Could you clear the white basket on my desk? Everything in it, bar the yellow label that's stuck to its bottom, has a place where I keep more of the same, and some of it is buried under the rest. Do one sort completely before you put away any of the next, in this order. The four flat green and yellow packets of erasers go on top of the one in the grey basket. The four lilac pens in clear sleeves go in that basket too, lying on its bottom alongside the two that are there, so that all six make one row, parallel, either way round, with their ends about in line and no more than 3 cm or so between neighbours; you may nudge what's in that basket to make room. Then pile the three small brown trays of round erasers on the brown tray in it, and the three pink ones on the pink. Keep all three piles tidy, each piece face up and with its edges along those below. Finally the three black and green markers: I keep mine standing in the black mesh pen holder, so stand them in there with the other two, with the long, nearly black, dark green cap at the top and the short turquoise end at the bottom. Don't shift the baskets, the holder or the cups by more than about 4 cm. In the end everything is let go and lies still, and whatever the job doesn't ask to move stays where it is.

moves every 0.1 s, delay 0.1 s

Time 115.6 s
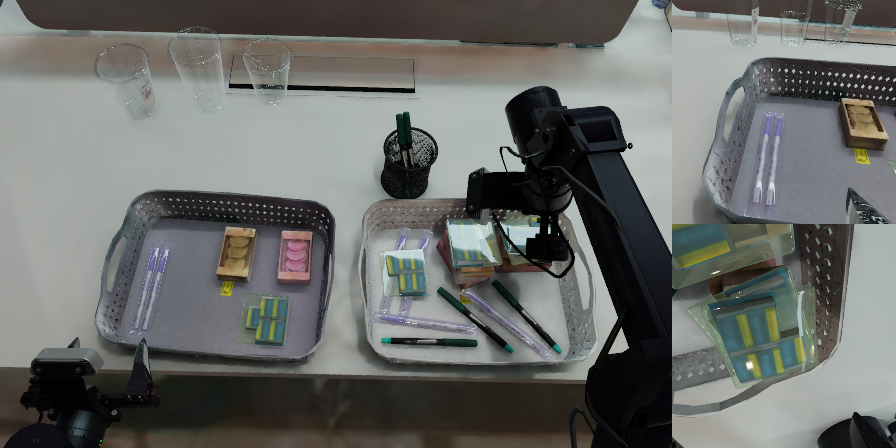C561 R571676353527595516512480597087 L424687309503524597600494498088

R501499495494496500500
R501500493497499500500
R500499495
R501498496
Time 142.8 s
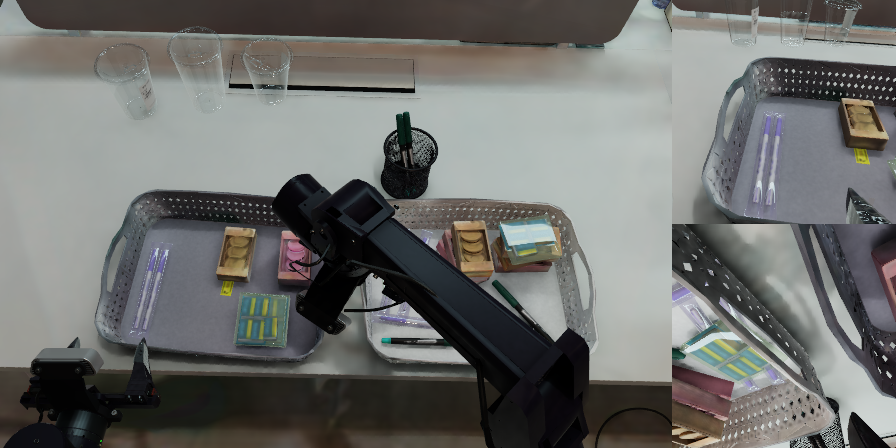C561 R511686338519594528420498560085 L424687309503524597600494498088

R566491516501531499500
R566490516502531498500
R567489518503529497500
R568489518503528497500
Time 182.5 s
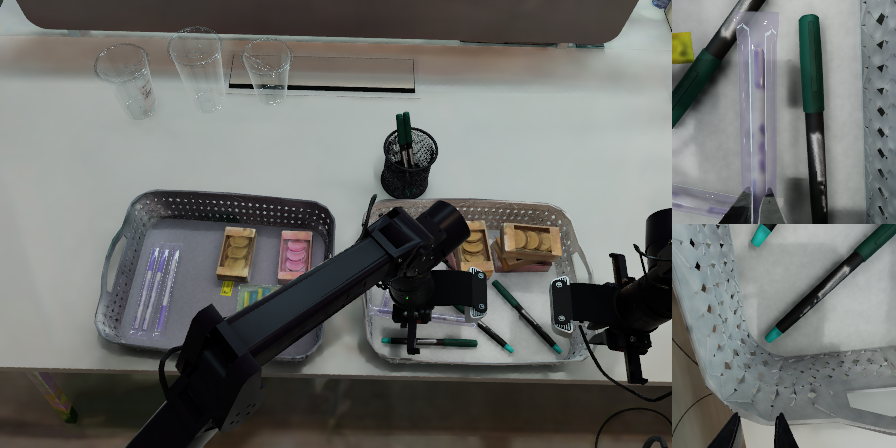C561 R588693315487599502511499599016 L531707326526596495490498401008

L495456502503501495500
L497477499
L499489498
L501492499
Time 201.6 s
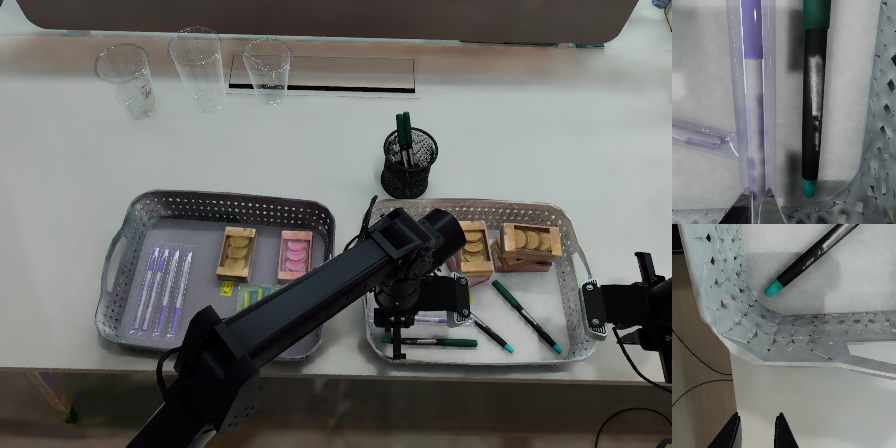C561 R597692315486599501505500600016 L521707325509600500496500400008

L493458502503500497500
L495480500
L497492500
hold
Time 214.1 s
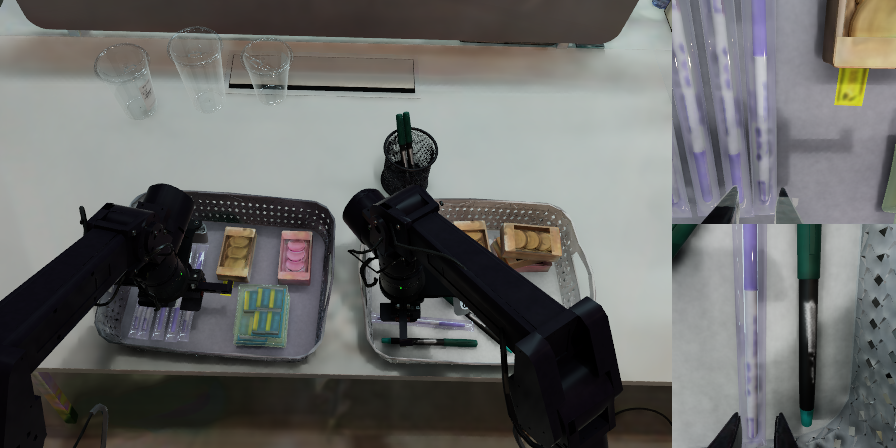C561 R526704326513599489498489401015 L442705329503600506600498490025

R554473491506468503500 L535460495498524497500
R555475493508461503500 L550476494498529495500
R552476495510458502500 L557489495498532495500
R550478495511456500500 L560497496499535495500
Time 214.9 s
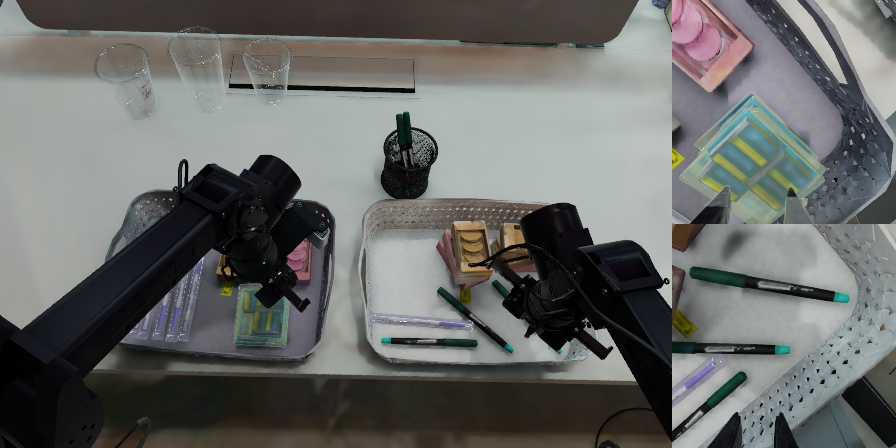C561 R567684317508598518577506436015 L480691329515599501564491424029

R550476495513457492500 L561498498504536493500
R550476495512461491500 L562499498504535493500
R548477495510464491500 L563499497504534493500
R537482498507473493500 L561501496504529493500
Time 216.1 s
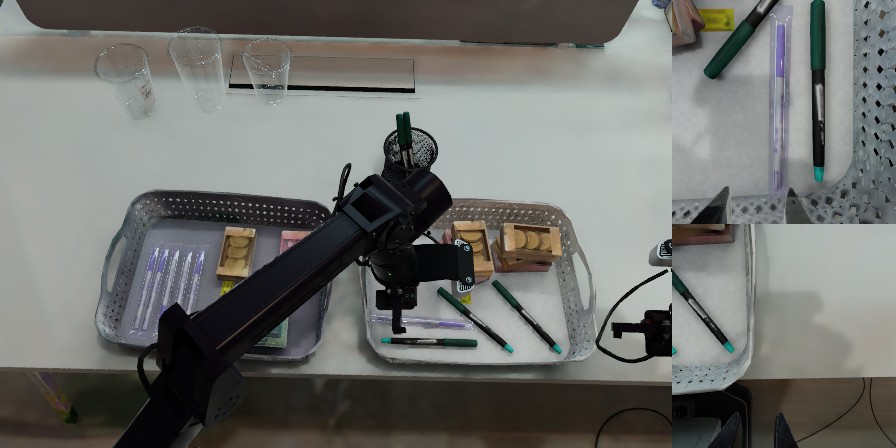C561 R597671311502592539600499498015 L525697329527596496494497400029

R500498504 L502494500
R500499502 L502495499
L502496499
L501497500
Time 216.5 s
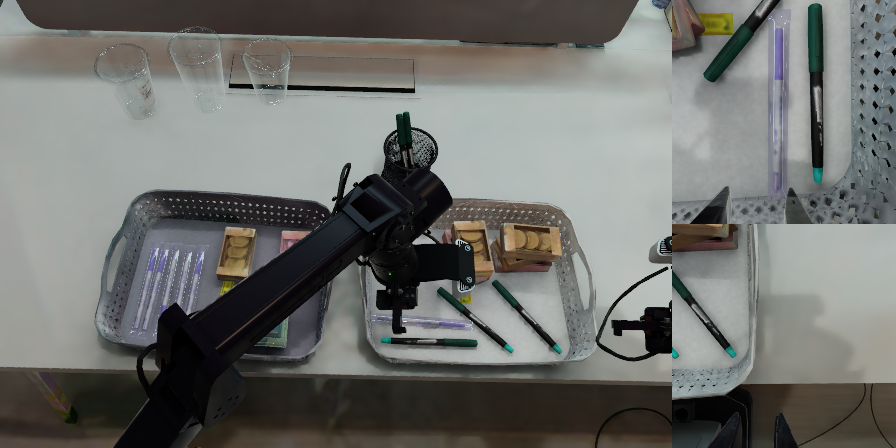C561 R597671312501591541600499499015 L526696329528596496493497400029

hold
hold
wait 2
L502513498498501500494
L505525496497501500494
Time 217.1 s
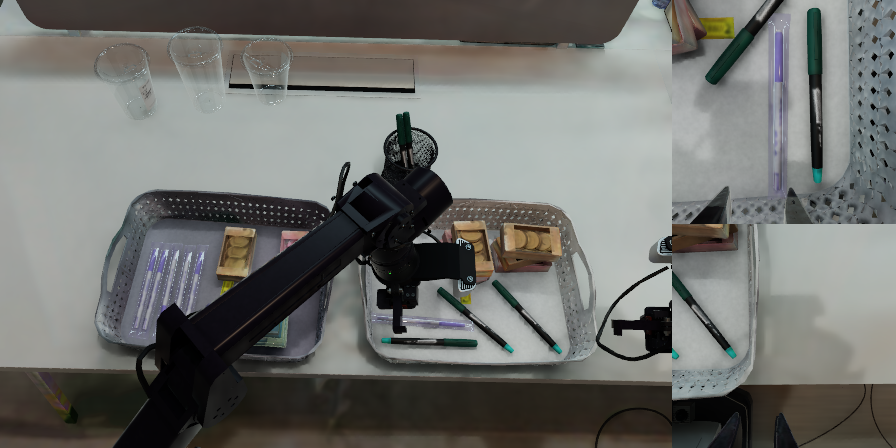C561 R597670312501591541600499499015 L526696328529596495493497400028

L507539495495502501500
L508546495493502501500
L506543495494502502500
L502533497496501503500
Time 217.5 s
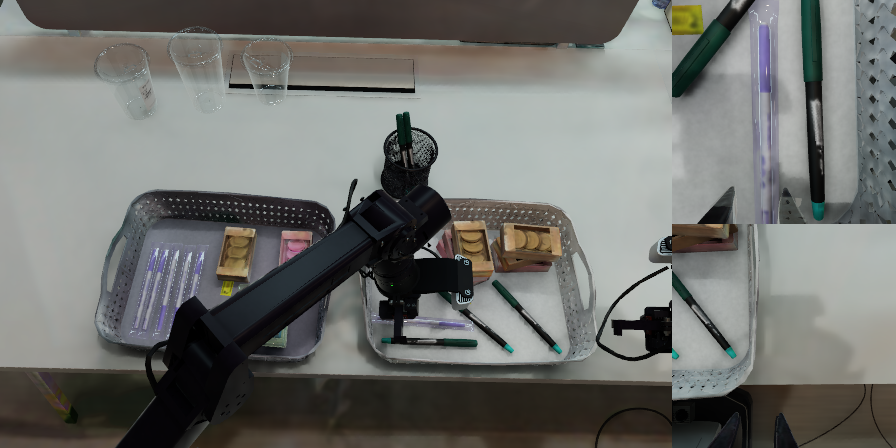C561 R597670312501591541600499499015 L527709327527595488491490401024

L502519500
L501513500
L501508500
L500506499
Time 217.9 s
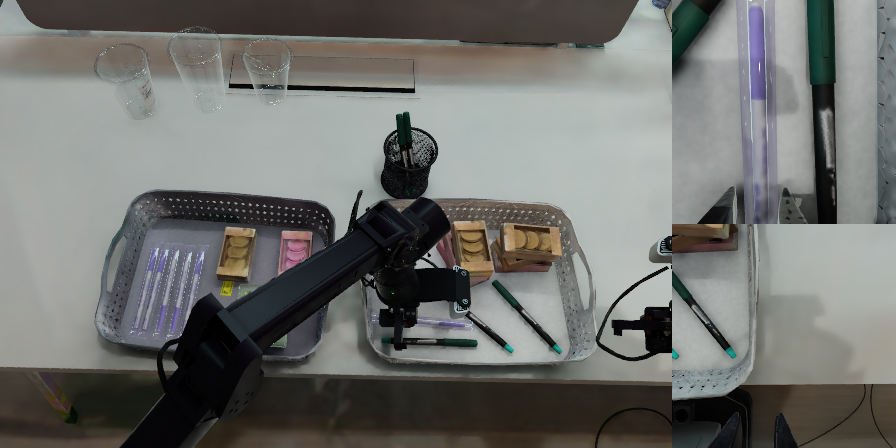C561 R597670312501591541600499499015 L528715326526596486491488401024

L501504499499500500494
L500504499499500501494
L500504499499500501488
L499505499499500501489
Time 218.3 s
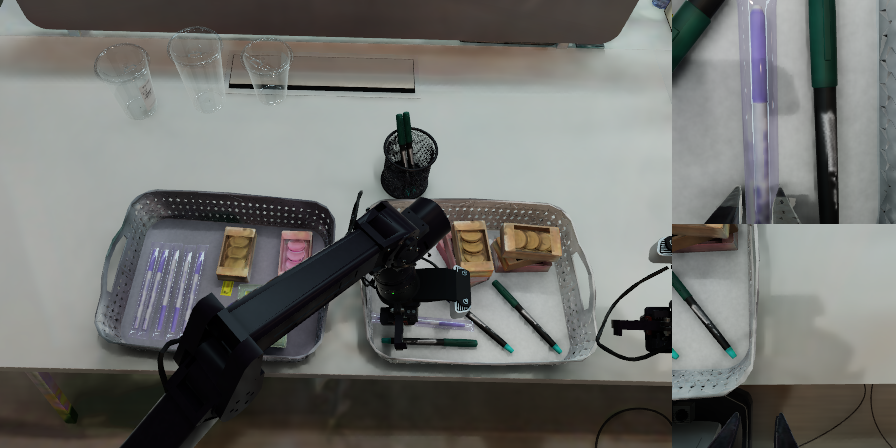C561 R597670312501591541600499499015 L528715327526596486491488401017

L500503499499500501491
L500502499499500500494
L499502499500500500495
L499502499500500500495
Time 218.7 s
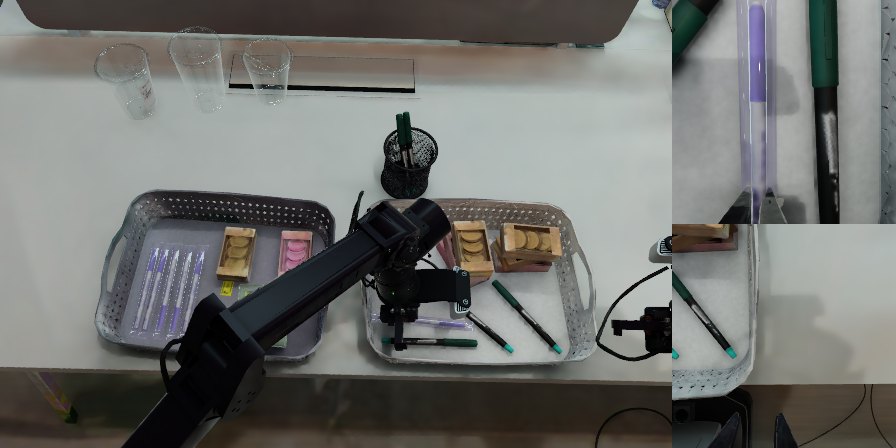C561 R597670312501591541600499499015 L528716326526595485491487401008

L500488500501500499504
L500473500502500498500
L497451500505500495500
L494433502508500492500
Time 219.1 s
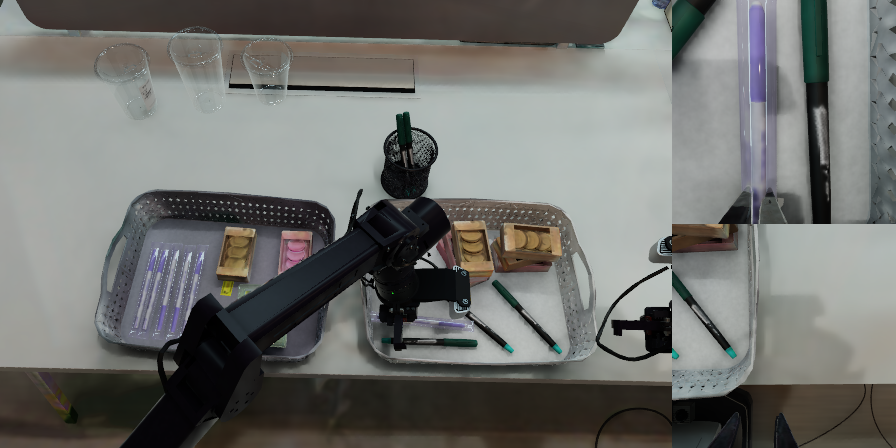C561 R597670312501591541600499499015 L527712326526595486491488401008

L494439503507500493500
L493456503504500496500
L494479502
L497489501
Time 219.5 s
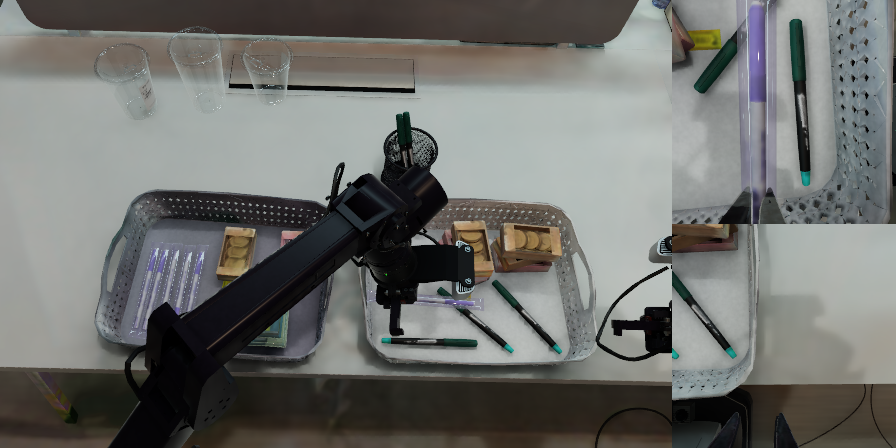C561 R597670312501591541600499499015 L526693327533594492490495401008

L500494500
L500495501
L500495501
L501495501
L501496501
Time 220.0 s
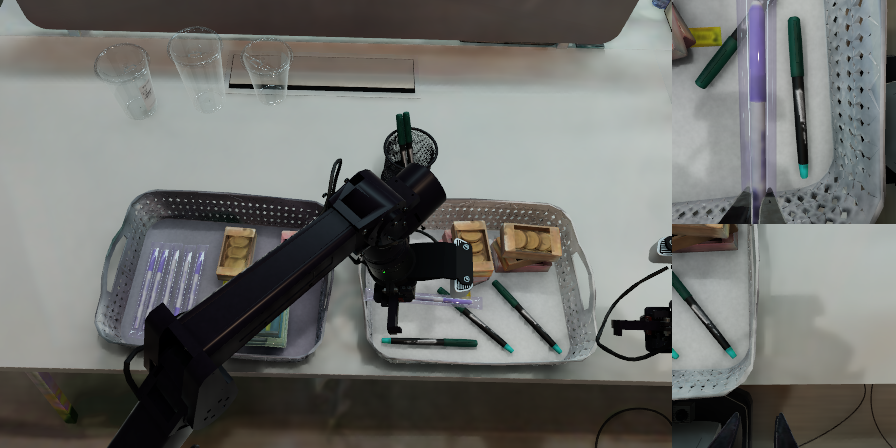C561 R597670312501591541600499499015 L525692326533594492490495401008

L501497501
L500498501
hold
hold
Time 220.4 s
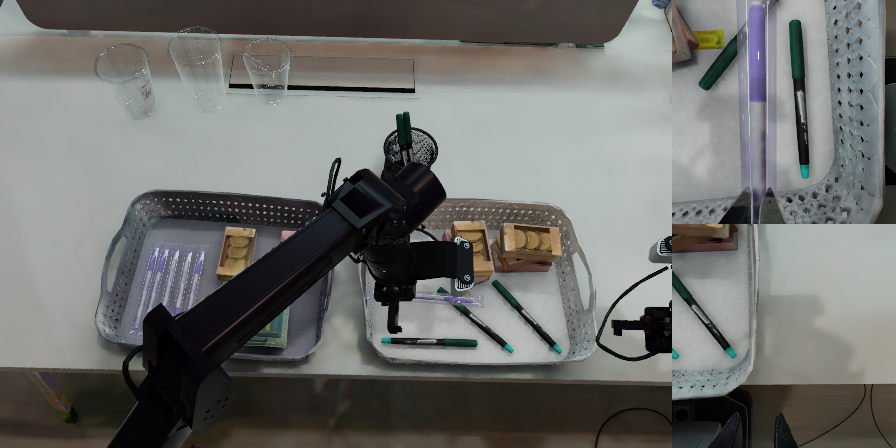C561 R597670312501591541600499499015 L525691327533594493490496401008

hold
hold
hold
R495502509499506502540 L489501501500497501500
R490504519498511504540 L477501502499494502500
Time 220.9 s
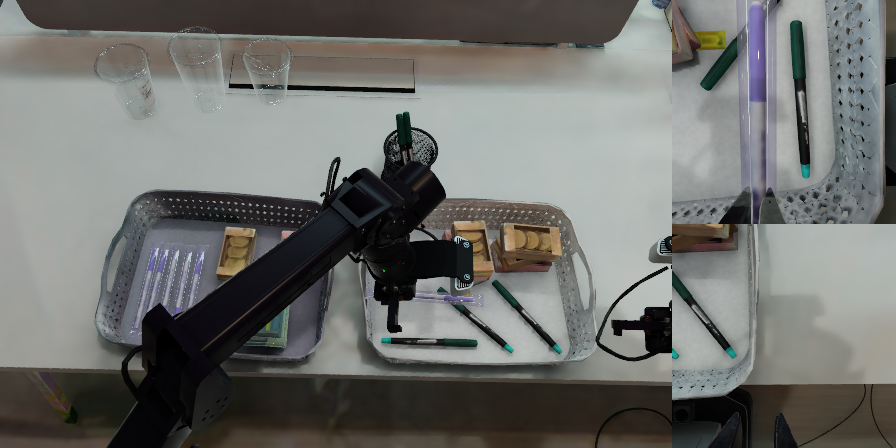C561 R597671313501591540600500498022 L525691326533594492490495401008

R486506530495524507540 L460499506499486503500
R484507536493535509524 L449499508499479504500
R483508538493545511512 L443499510499472505500
R484508536492551511500 L443500510499468506500
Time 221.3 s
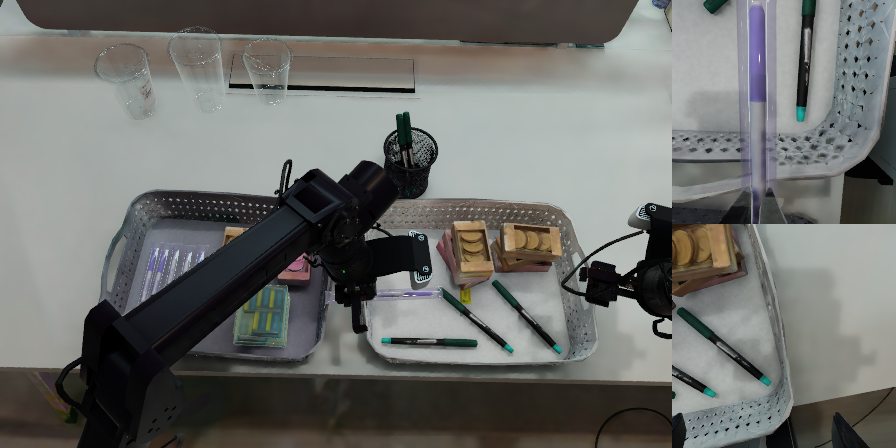C561 R590673324502594533595508470070 L509691327530595495508492401008

R484508534491553510500 L443501509499465507500
R484509532491554509500 L443502508499463507500
R484509531492554506500 L443502508500462506500
R484508531492554504500 L443502508501461505500
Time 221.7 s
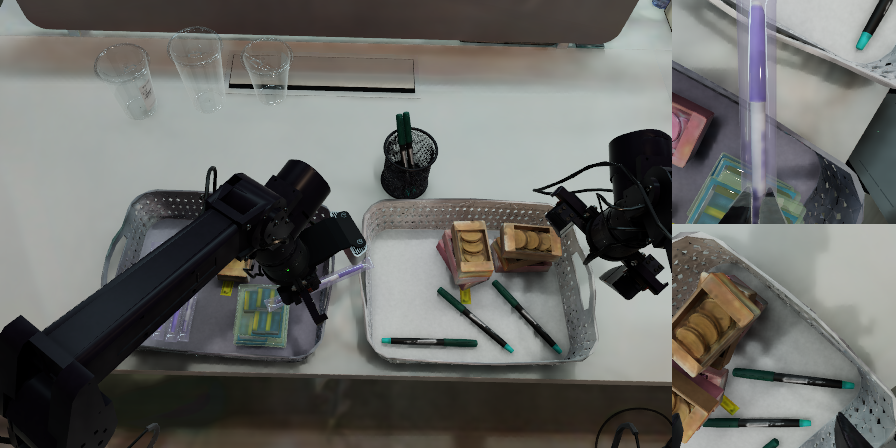C561 R582677340506598520558513420072 L487691329523597505550492414008

R484509532493550502500 L443501509502461504500
R484509531494546501500 L443501509503461504500
R488507523495533499500 L443506508503463503500
R491506515496523498500 L443511507503464502500
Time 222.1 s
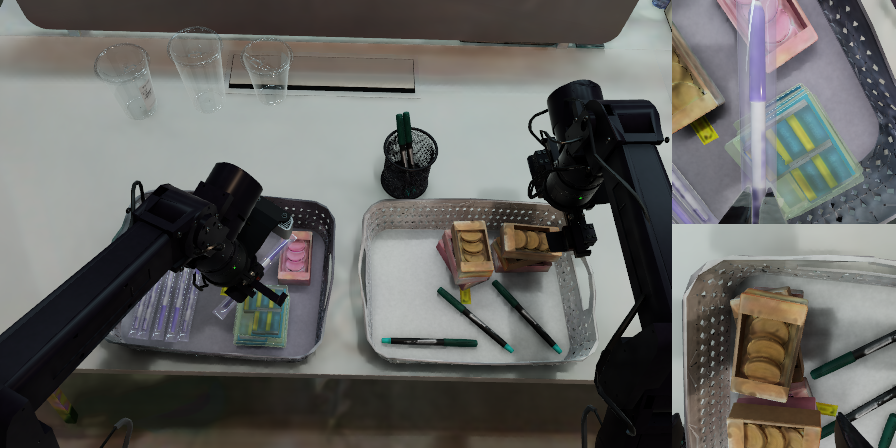C561 R574680354509599508505508400072 L465691331514598516584496446008

R498502505497513497500 L452525507504468501500
R502501498498506497500 L462536507505471501500
R505499496498502497500 L478544507504478501500
R505499497499501497500 L488544507504482500500
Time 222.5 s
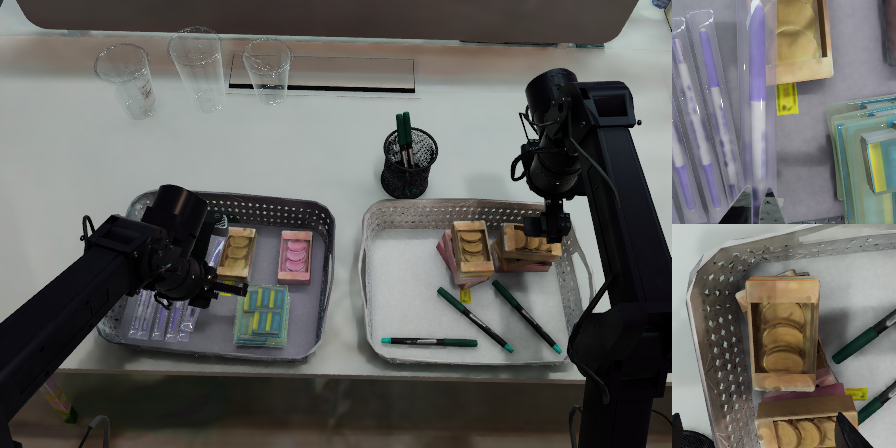C561 R571681358511599505490506401072 L449701332507597522598498481008

R505499497 L495536506503489501500
R504499497 L496527505502494501500
R503498498 L497517505502497502500
R502499498 L497513503
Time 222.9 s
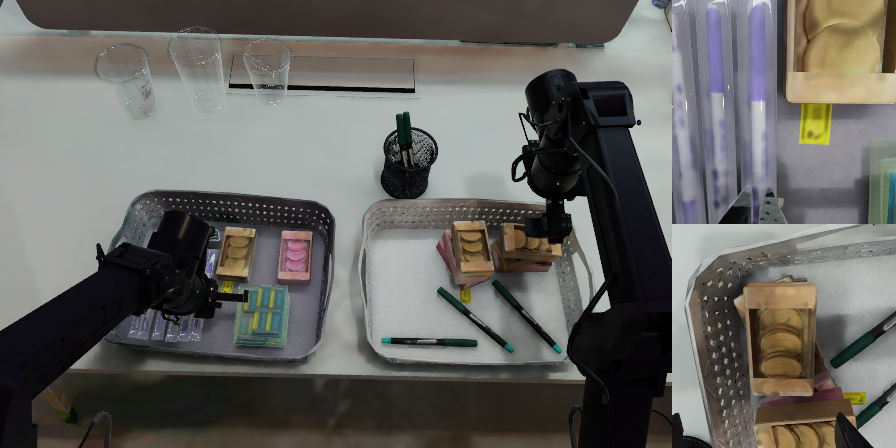C561 R572681357512599504490505401072 L447713332505596526600497492008

L497508502
L497505501
R500498501 L496504501500499502514
L496504500499499502506
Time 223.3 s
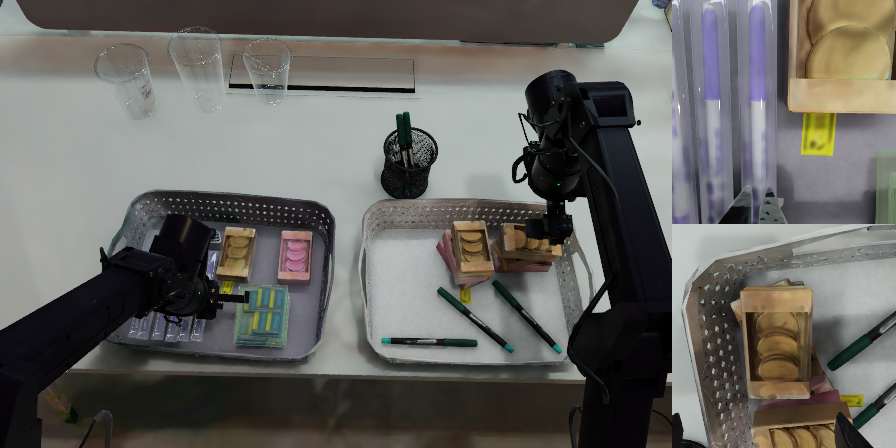C561 R572681357513599503490505401072 L447715333505596527600497493010

L497503500
L498502500
hold
hold
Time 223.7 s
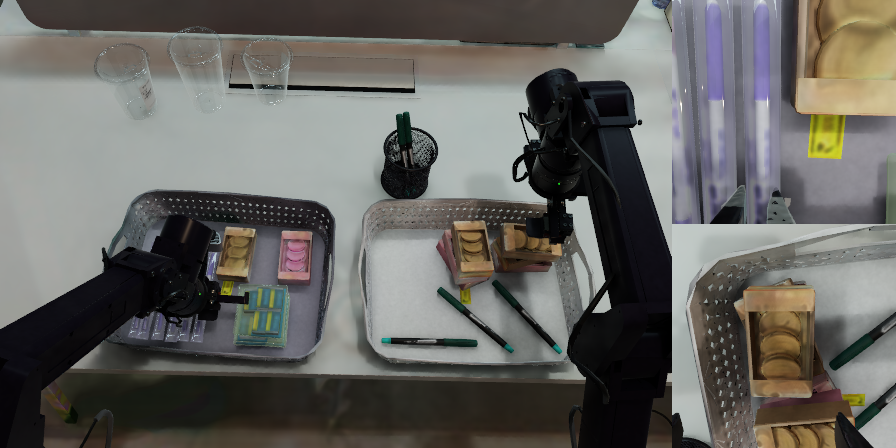C561 R572681357513599504490505401072 L447716333503596526600498493014

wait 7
R502512498498500500500
R505524497496499500500
R507535497495498500500
R508538499495497500500
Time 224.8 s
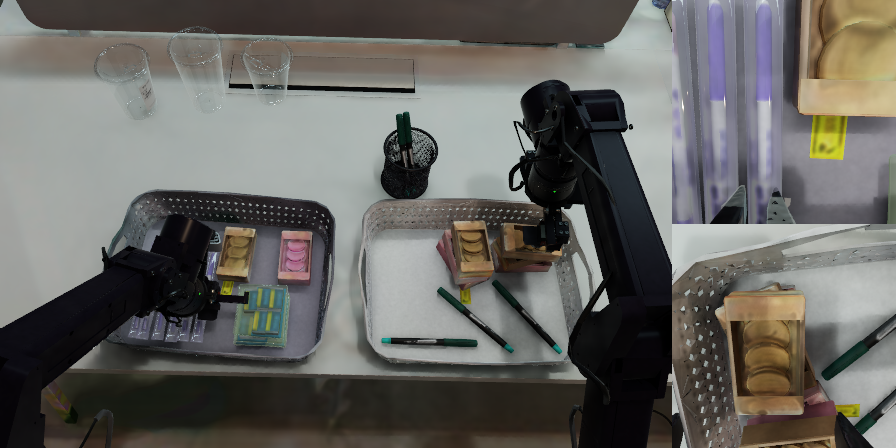C561 R573688356514599499490500401072 L446716333503597526600498494014

R505531501498498500500
R502524502
R500516502
R500509503
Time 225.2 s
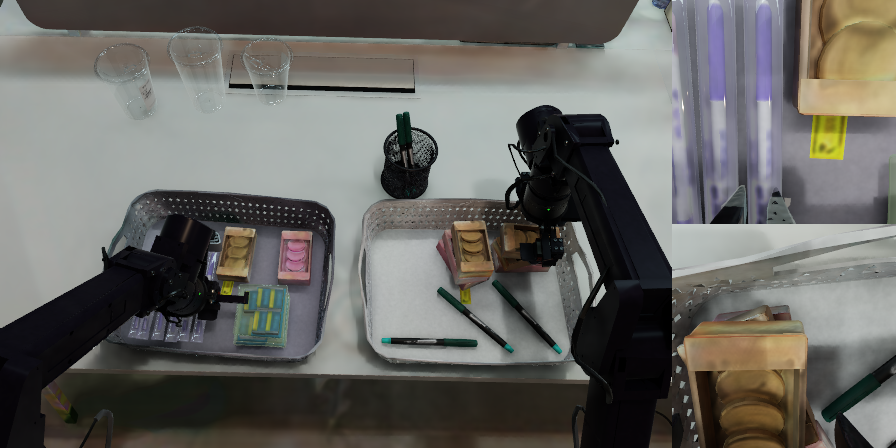C561 R575699355514599495491496400072 L446716333503597526600498494014

R500503502
hold
R500499501500499501494
R500499501500499501494
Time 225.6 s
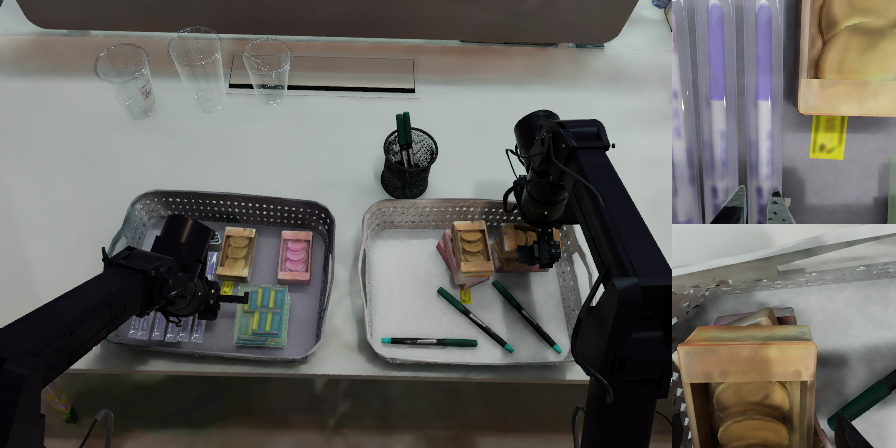C561 R575701355514599496491497400071 L446716333503597526600498494014

R500499501501499501487
R500501499500499500487
R499500500500500500487
R500498501501500501487
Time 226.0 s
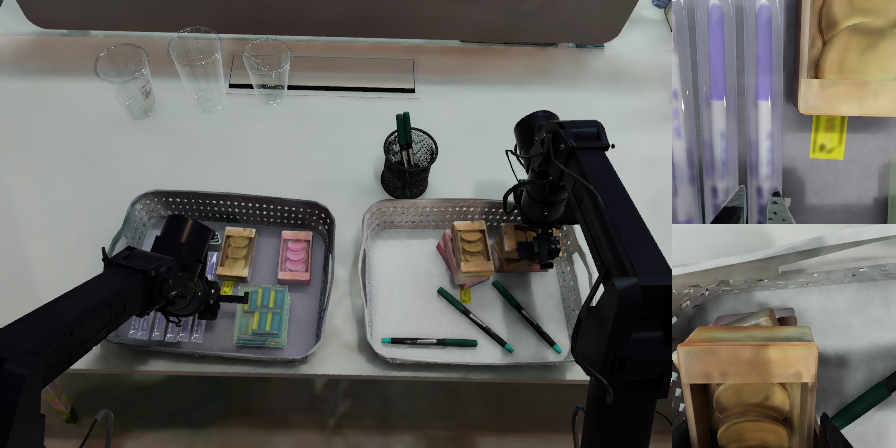C561 R575701355514599496492497400055 L446716333503597526600498494014

R500498501501500500487
R499499500500500500487
R500500500500500500494
R501500500500500500494
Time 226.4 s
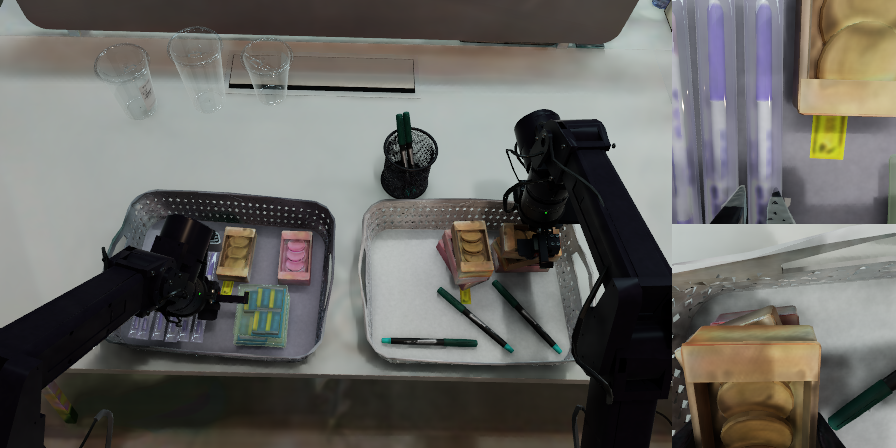C561 R575701356513599496492497400051 L446716333503597526600498494014

R500485500500500500494
R500471499500500500504
R495468495
R489473491
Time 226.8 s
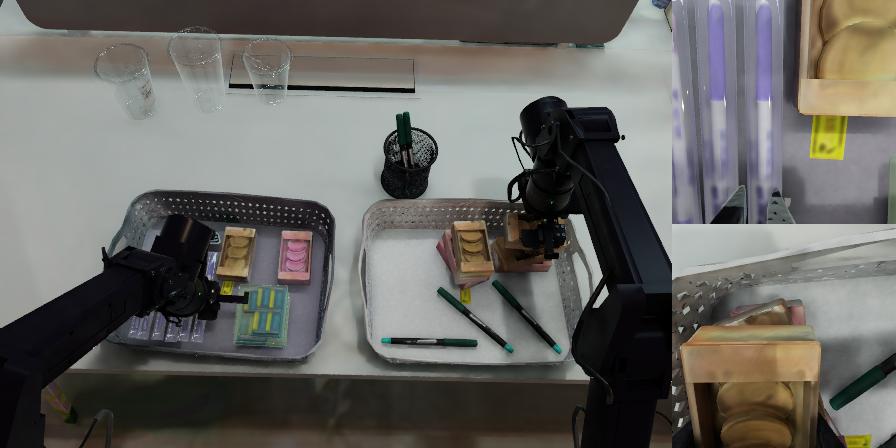C561 R574693357513599498492500400051 L446716333503597526600498494014

R491486492
R495497495
R499502497
R500502498
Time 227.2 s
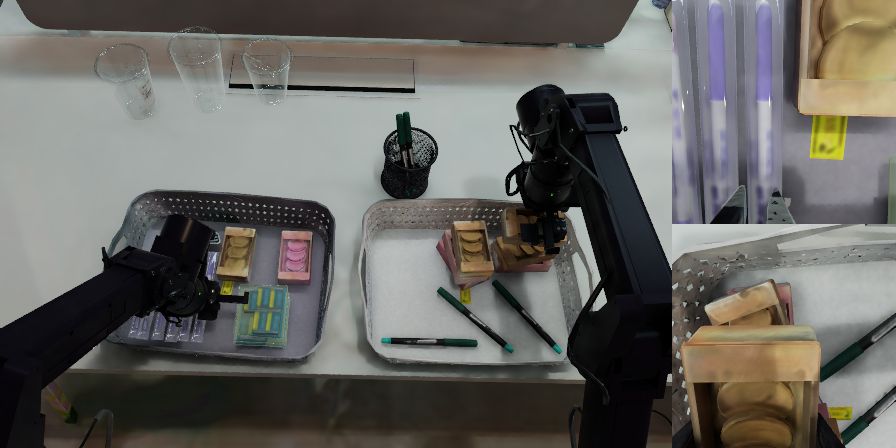C561 R572688355513599498493499400051 L446716333503597526600498494014

R500502499
R500502499
R500502499
R500502500
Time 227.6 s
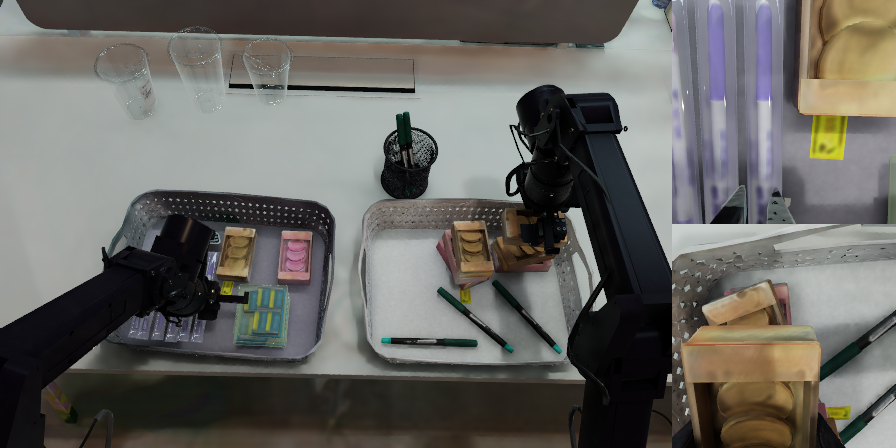C561 R572688355513599497493498400051 L446716333503597526600498494014

hold
hold
hold
hold
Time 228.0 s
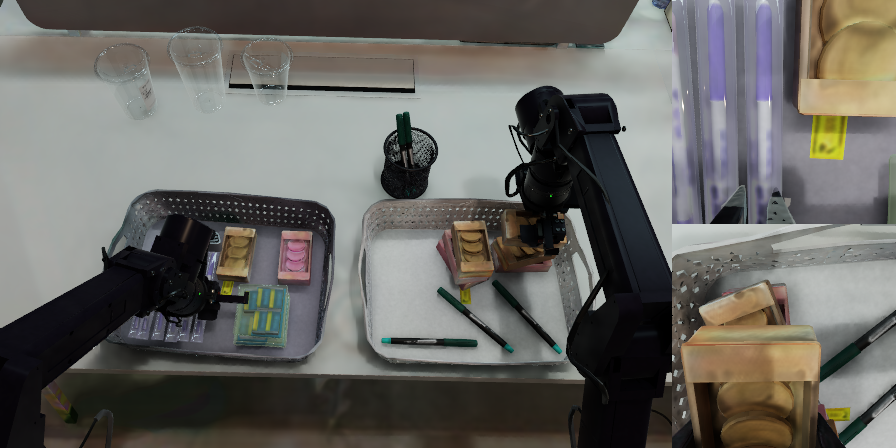C561 R572688354513599497493497400051 L446716333503597526600498494014

R490496495
R480493490
R461493481500498500500
R448493476
R439495473501497500500
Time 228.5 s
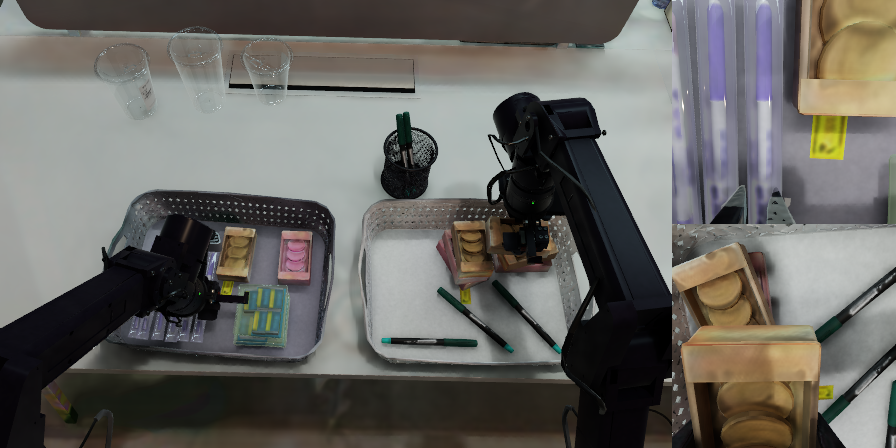C561 R562687349514599495494496400051 L446716333503597526600498494014

R437497471502498500500
R440503472502498500500
R443508474501499501500
R456522480501499501500
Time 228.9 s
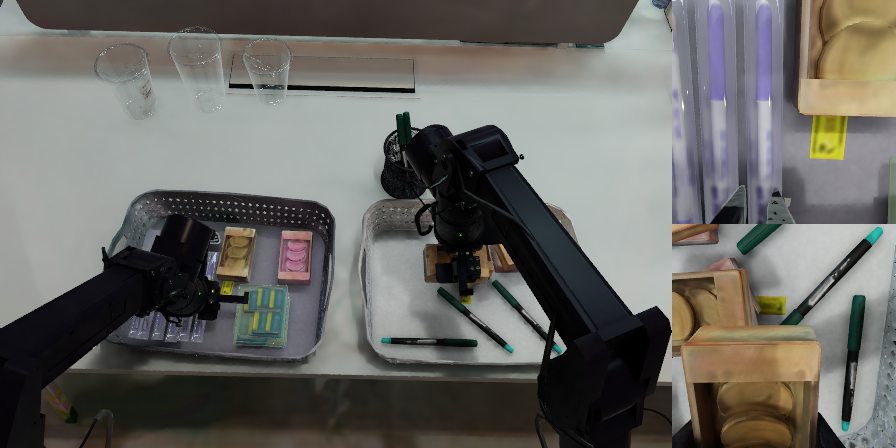C561 R538688338514599496499496400051 L446716333503597526600498494014

R467534485
R481542493
R490544500502500501500
R496535502
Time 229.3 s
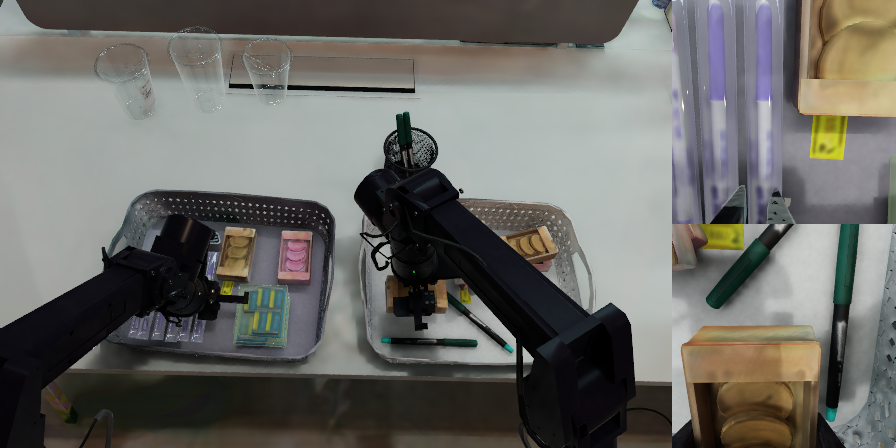C561 R528701332515599496500496400051 L446716333503597526600498494014

R497526502
R498515502
R498511501
R499506500
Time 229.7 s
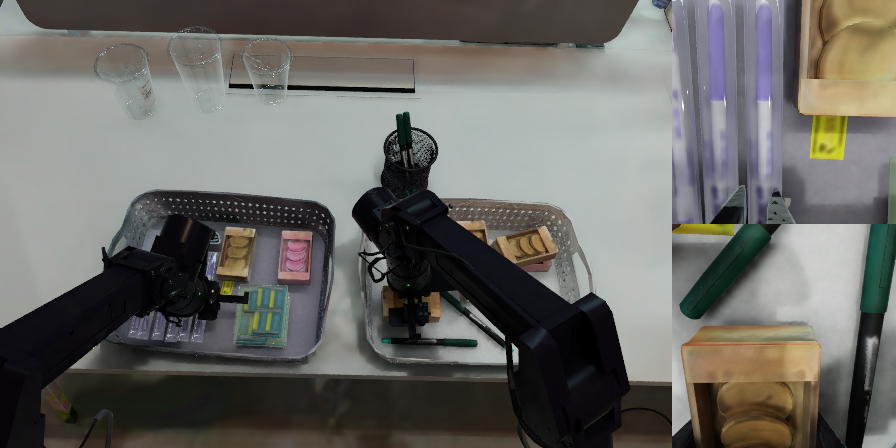C561 R527710332514599497500497400051 L446716333503597526600498494014

R499503500
R499502500500499500514
R500502499500499500511
R500501499500499500506
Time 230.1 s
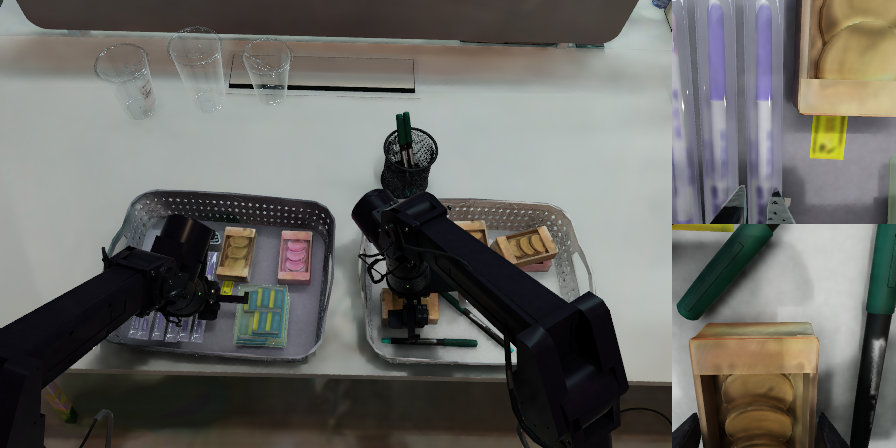C561 R527711332514599498500497400058 L446716333503597526600498494014

hold
hold
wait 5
R500488500 L500486500
R500476500 L500473500
